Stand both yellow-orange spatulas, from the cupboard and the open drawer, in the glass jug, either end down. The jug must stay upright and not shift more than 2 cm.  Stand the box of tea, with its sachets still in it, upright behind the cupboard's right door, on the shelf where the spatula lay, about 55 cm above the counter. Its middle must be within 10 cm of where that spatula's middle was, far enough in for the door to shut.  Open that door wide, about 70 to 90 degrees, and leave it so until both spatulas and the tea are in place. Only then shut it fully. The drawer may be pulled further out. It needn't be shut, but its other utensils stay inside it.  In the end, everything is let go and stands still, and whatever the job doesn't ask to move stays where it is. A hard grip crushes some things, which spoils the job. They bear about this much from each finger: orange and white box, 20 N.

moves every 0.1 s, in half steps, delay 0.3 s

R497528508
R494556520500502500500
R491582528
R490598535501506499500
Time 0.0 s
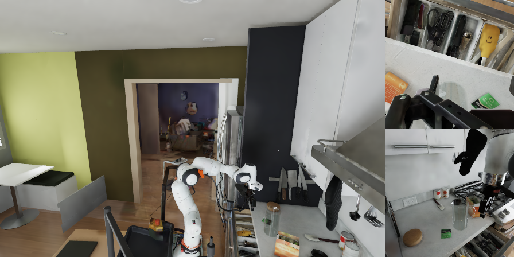C513 R604730566504600497487504599090e488642533

R488602537503506497500
R491578528503506497500
R491576528503506497500
R493576530503508497500
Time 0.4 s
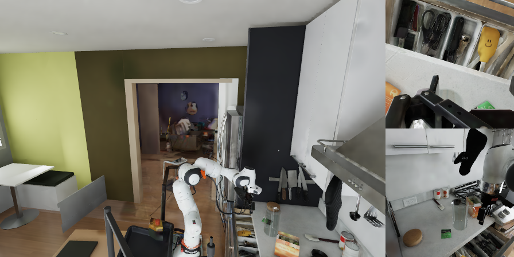C513 R603740569504600497487504599090e491642534

R491586534503508497500
R491572528503506497500
R491576528503506497500
R491578528503506497500
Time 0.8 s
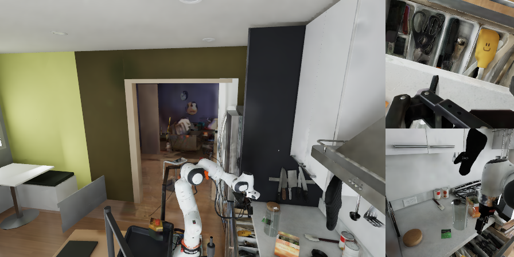C513 R602752573504600497488503599090e495642535

R491586531503508497500
R491572525501506499500
R493576527500506497500
R495578527500506497500
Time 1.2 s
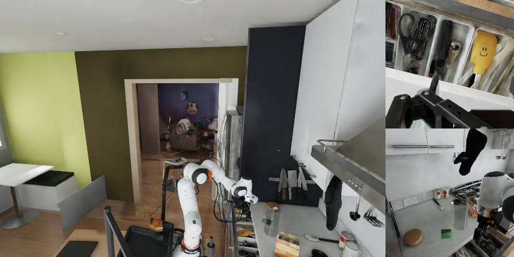C513 R601763577504600499489502599090e501642537

R494588528500506494500
R494572523
R493576524
R494576525500504497500
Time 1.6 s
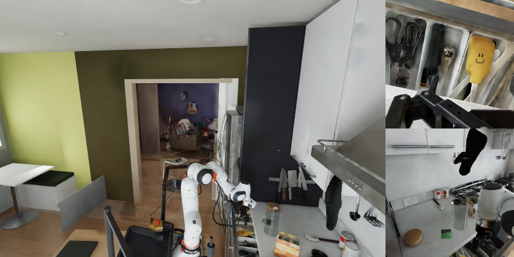C513 R599774581503600499492501600090e508643538

R495576527
R494572525501506499500
R497552520
R498542518
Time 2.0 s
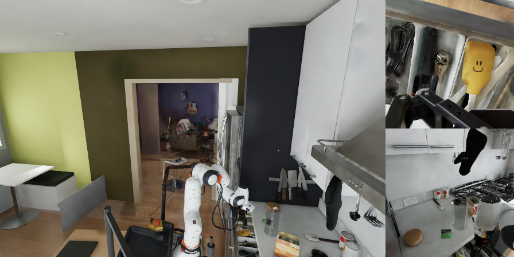C513 R598785585504600499493501600090e516645540

R501532516
R504528516
R506526514
R506524511
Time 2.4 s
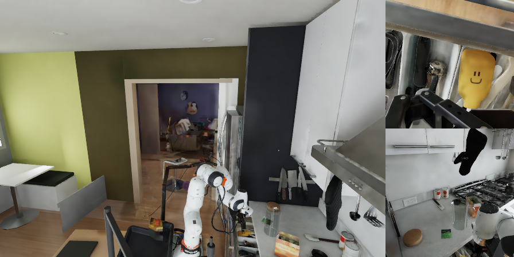C513 R597794587503600500494500600090e524648541

R507524510
R507522510
R507522510
R507518507
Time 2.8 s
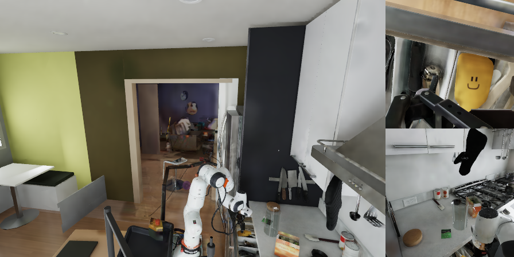C513 R596797589503600500494500600090e527649542

R508512506
R508506503
R508502503
R508500503
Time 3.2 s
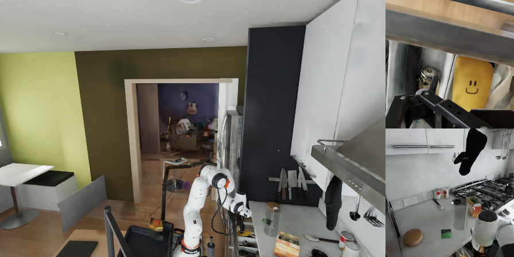C513 R596800590503600500494500600090e530650543

R507500501
R506500500
hold
hold
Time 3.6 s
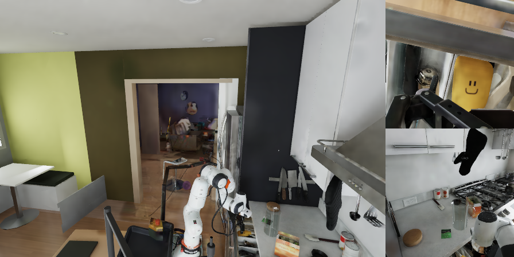C513 R596801590504600500494500600090e530651543

hold
hold
hold
R501520501
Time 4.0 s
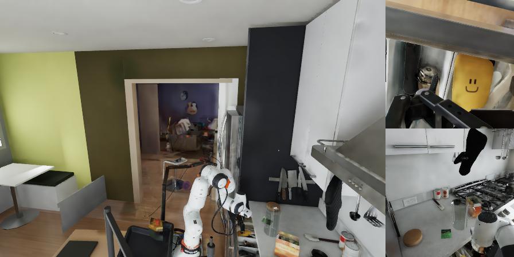C513 R597801590505600500495500600090e531651543

R503536500
R503542500
R503546500
R504540501
R506534503500498500500
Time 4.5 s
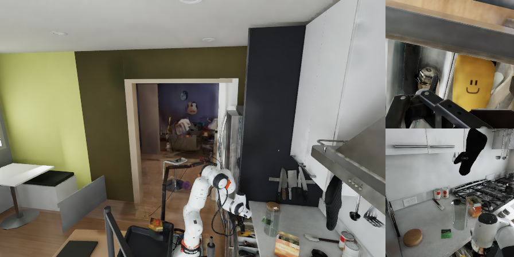C513 R597803590505600500495501600090e532652544

R506528503
R503520503
R503518503
R504518501
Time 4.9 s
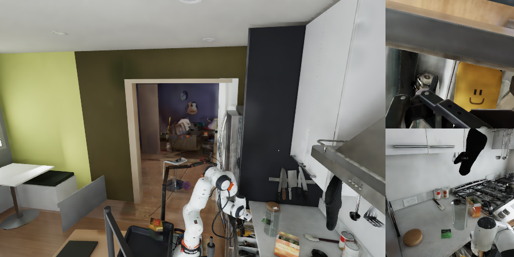C513 R597809590505600500495500600090e537655545

R504518501
R503516500
R503510500
R503504500
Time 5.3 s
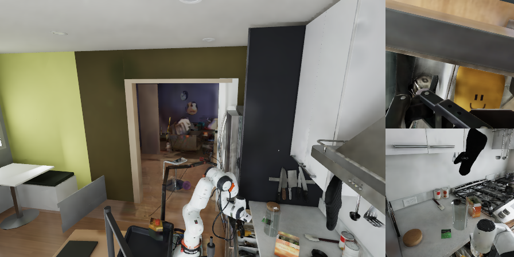C513 R597812590505600500494501600090e539656546

hold
hold
R500498494500500500461
R500500489500500500461
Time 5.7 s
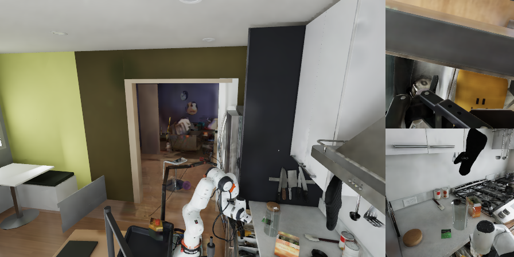C513 R597813590505600500494500600090e541657547

R500500483500500500464
R499500484500500500474
R497500486500500500483
R494498491501498501489
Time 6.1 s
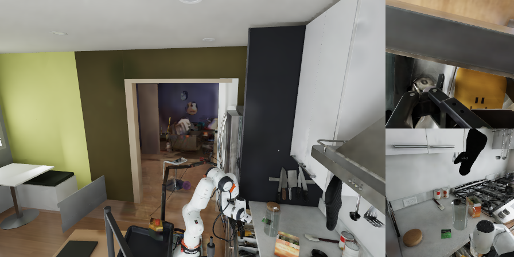C513 R598813590505600500494501600072e541657546

R493498493501498501490
R493498493501498501489
R493498493
R493498493
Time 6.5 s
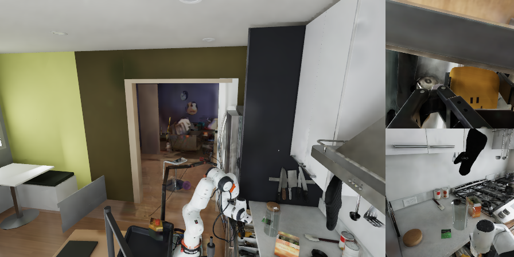C513 R598813589505600500495501600062e541657546

R493498493
R493498493
R493498493
R493498493
R494500494
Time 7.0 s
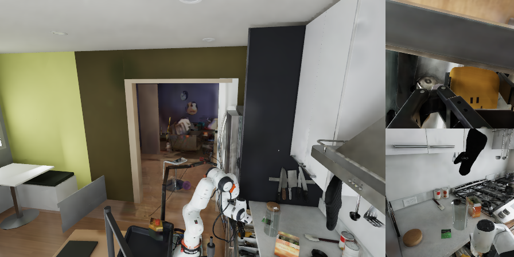C513 R598813589505600500495500600062e541657546

R494500494
R496500496
R497500497
hold
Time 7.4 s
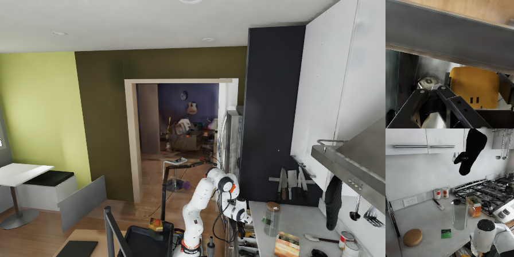C513 R598813588505600501493500600062e541657545

hold
hold
hold
R497478500499502507490
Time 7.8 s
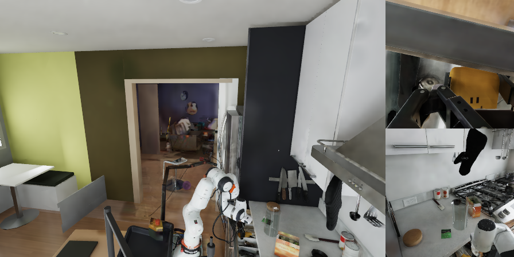C513 R598813588505600501494500600062e541657545

R496458499498500516490
R499434501498500524490
R508416506498498527490
R520406512500498525490
R524404516500498525490
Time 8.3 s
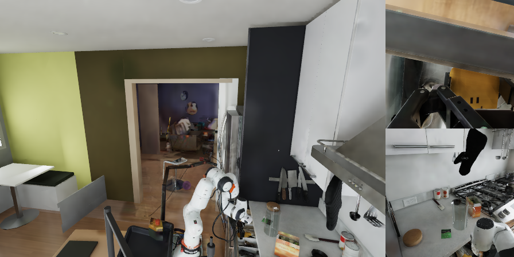C513 R595812587499600500495500600062e540656544

R508406517500498525490
R493406515501498527490
R466412514503500525490
R446416511501500524490
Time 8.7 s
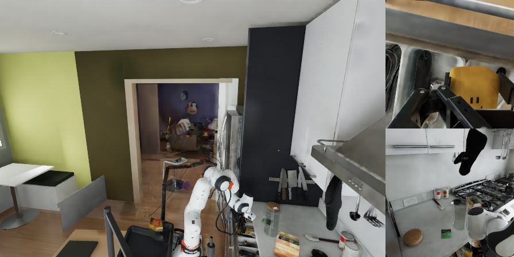C513 R594800585483598498495501600062e535652541

R432416511501502524490
R425412512501502524490
R431406518504508527490
R436400521508512528490
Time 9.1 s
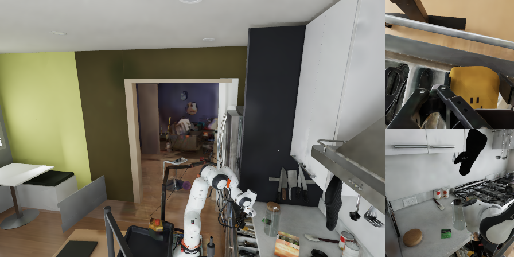C513 R586789586467594498495501600062e529650540

R454396528510520530490
R471396534512524530490
R488396537512526530490
R497400537514528531490
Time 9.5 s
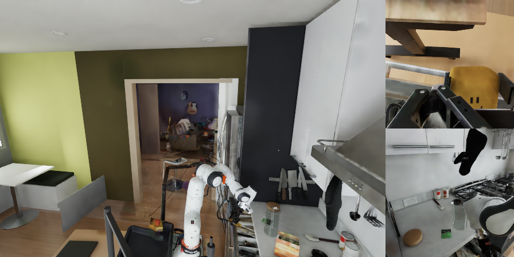C513 R572777588450587501499498600062e522647540

R504402535514530531490
R510404533511534531490
R522402537511538528490
R531400540511544523490
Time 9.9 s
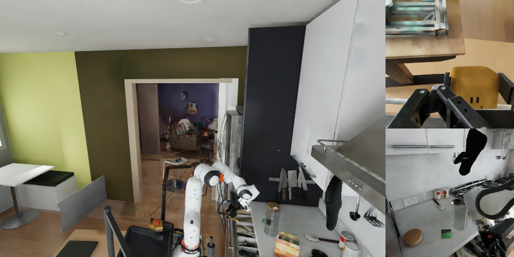C513 R565763593436576514511492599062e518645539

R542396543510548516490
R549394542508552511490
R553392540508554509490
R556390537508554509490
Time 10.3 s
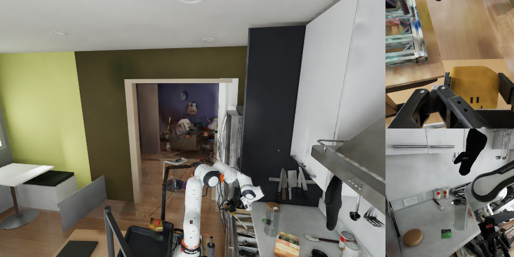C513 R565750598429563532530485594062e518645537

R555392533507554510490
R555394527507554510490
R553396523508554511490
R554398518508556511490
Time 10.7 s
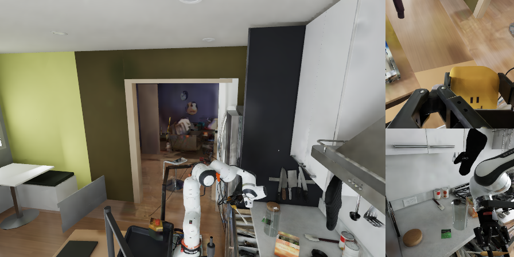C513 R571736605436555554553480582062e512644537

R556396509508556514490
R562394501508556514490
R569390488508556514490
R577388478508556514490
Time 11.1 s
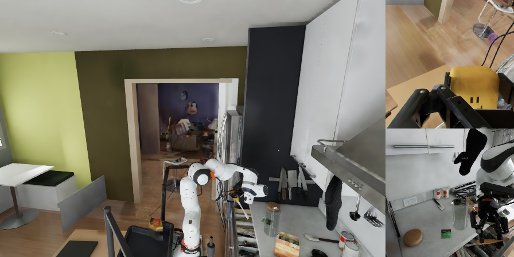C513 R578720610450547573572476565062e505642536

R584384463508558514490
R590384454508558514490
R595382446508558514490
R595384443510558516490
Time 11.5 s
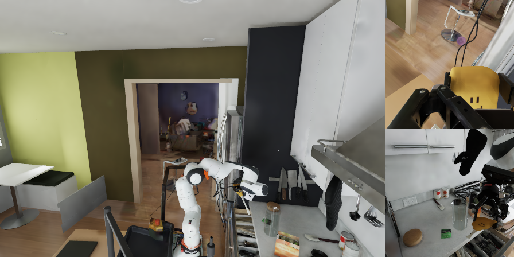C513 R587704610467537587587476543062e497642536

R597384439511558517490
R598382437511558517490
R601384432513558519490
R605386430513556519490
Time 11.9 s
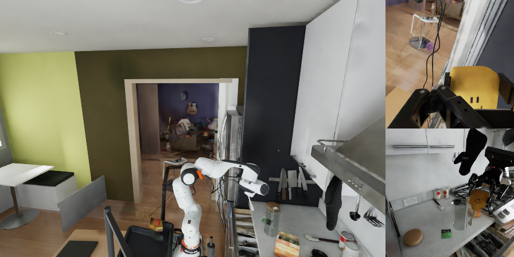C513 R599686602489529595596478518062e489642536

R604404435511550517490
R604422440511544517490
R604438449511540517490
R582458461507530516490
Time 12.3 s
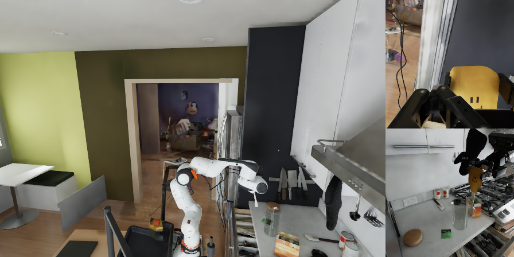C513 R612670593513521597598482491062e484643537

R588468464507528516490
R599472464508530514490
R615472460511532514490
R599478470508524514490
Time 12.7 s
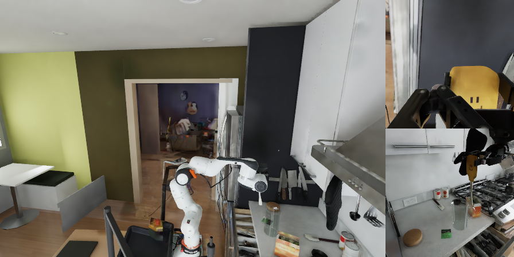C513 R622662587528517594596486474062e484643537

R604482471508524514490
R606486471508524514490
R609486471510526513490
R604488474508522511490
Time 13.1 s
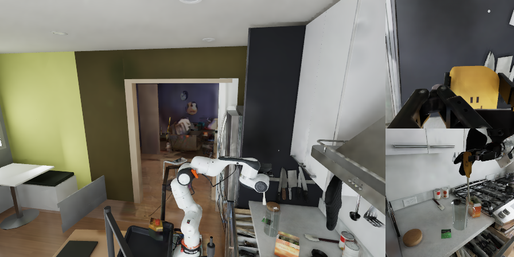C513 R631660582539514591592490462062e487643537

R579490481507516510490
R572490482506514511490
R567488482506514511490
R565488484506514511490
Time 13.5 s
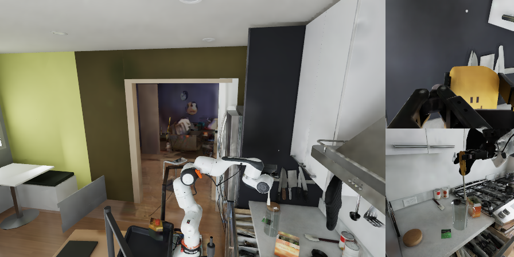C513 R642659579547512587588493453062e492642536

R561488485506514509490
R557490486506512509490
R555492488506512509490
R554492486506512509490
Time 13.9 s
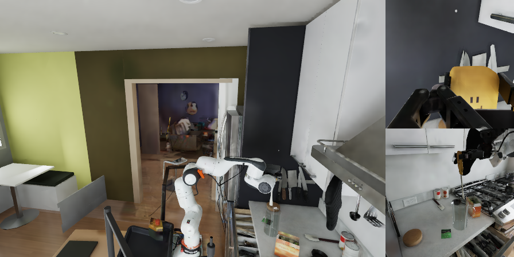C513 R647659577551512585586495450062e495642535

R554492486506512509490
R550490488506510509490
R544490491506508509490
R538490491504508510490
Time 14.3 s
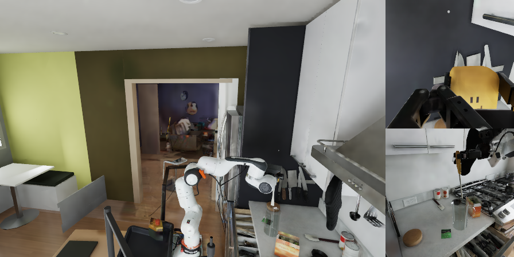C513 R650659576553511584585495447062e497642535

R534492492504506510490
R533492493503506509490
R533494493503506509490
R533494493503506509490
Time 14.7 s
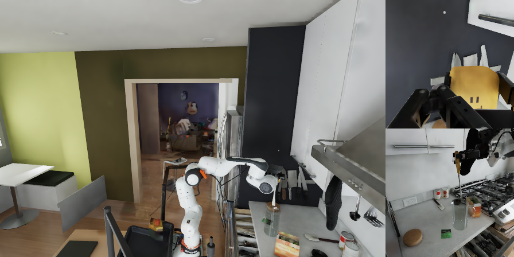C513 R652658576555511583584496446062e498642535

R528496495501504507490
R518498496
R511502497
R503504497
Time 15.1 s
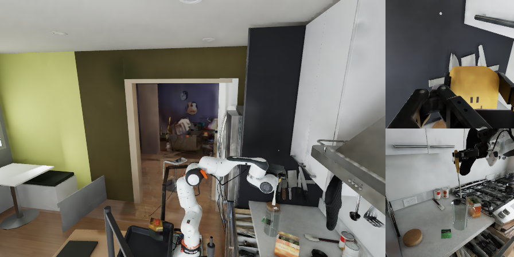C513 R654658575556511582583499444062e499642534

R497504500
R494502500
R493502501
R493500501
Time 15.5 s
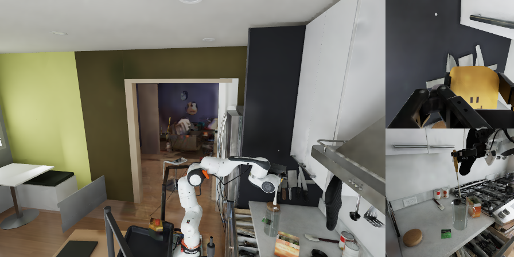C513 R657657575556511582582500443062e501642534

R494500500
R494500500
R494500500
R494500500
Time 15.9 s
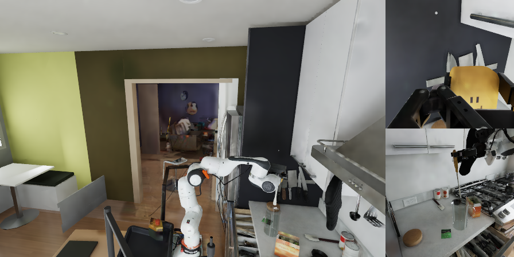C513 R657657575556512582583500444062e501642534

R494500500
R494500500
R494502500
R496502499
R497504500
R497504500
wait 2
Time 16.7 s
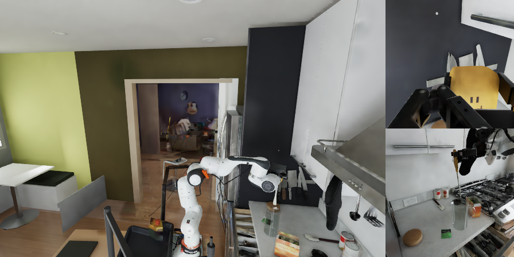C513 R656657575556512582583500444062e501642534

hold
hold
hold
R494524503504500499490
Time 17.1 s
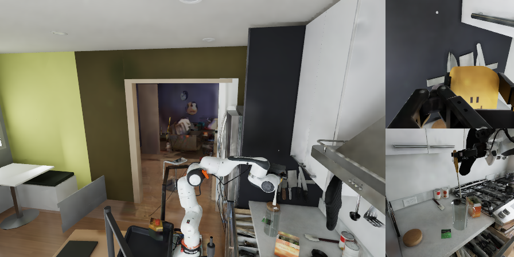C513 R656658575556512582583500444062e501642534

R487548507507500496490
R487574507507500496490
R490590507507500493490
R494590506504500493490
R497588506503500492490
R501588507503498492490
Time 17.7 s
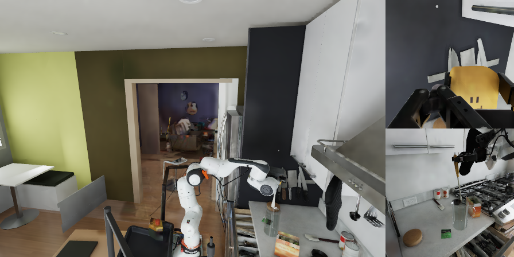C513 R655665575556512582582502443062e500642534

R506584506504498493490
R508588506504498493490
R510588507504498493490
R510584507506498492490
